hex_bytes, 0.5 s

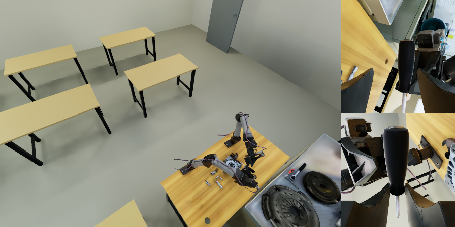R 672 1372 540, 71 34 62, -37 93 -9, 22. L 720 1383 568, 16 43 -89, 4 -90 -43, 64. Camera 1641, 0 76 65, 100 0 0

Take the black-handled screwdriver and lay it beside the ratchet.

800800800800800800FFF80080A81E80080080043A
